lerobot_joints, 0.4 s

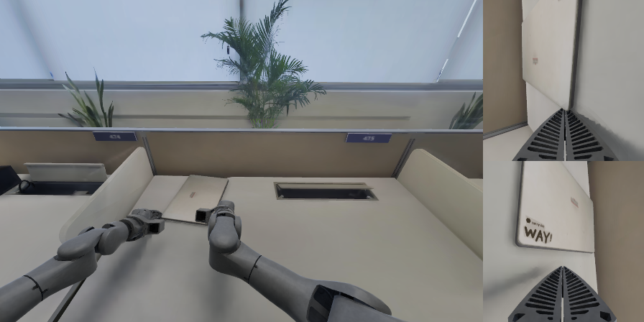R joints -25 6 -59 -72 -60 -56 28, 657 104 44, 79 9 -60, 61 -8 79, 0. L joints 49 56 24 -92 33 12 -18, 645 390 15, 80 -4 -59, -59 3 -81, 0. Base. Camera 49 24 670, 85 1 -53, 1 -100 0
{"right_j1.pos": -24.6, "right_j2.pos": 5.8, "right_j3.pos": -58.6, "right_j4.pos": -72.3, "right_j5.pos": -60.3, "right_j6.pos": -55.6, "right_j7.pos": 28.5, "right_grip.pos": 0, "left_j1.pos": 49.2, "left_j2.pos": 55.8, "left_j3.pos": 24.3, "left_j4.pos": -91.7, "left_j5.pos": 33.0, "left_j6.pos": 11.9, "left_j7.pos": -17.7, "left_grip.pos": 0, "forward.pos": 0.0, "left.pos": 0.0, "turn_left.pos": 0.0}

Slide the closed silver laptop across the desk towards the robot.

{"right_j1.pos": -24.3, "right_j2.pos": 6.7, "right_j3.pos": -58.5, "right_j4.pos": -71.0, "right_j5.pos": -60.0, "right_j6.pos": -55.3, "right_j7.pos": 27.8, "right_grip.pos": 0, "left_j1.pos": 49.3, "left_j2.pos": 55.8, "left_j3.pos": 24.3, "left_j4.pos": -92.2, "left_j5.pos": 33.1, "left_j6.pos": 12.1, "left_j7.pos": -17.8, "left_grip.pos": 0, "forward.pos": 0.0, "left.pos": 0.0, "turn_left.pos": 0.0}
